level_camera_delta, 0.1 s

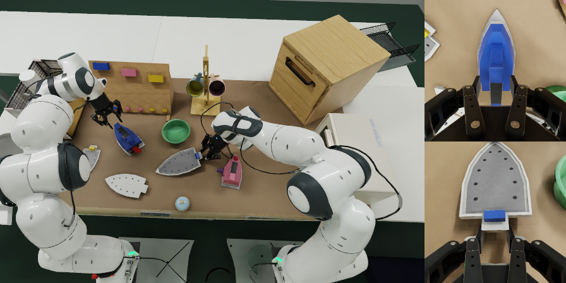R -40 1019 477, -64 74 -22, -34 -1 94, 36. L -447 924 598, 24 94 -24, 71 1 70, 50. Camera 1046, 1 88 48, 100 -1 0

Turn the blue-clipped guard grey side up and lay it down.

R506506500499499497464 L500500500500500500501
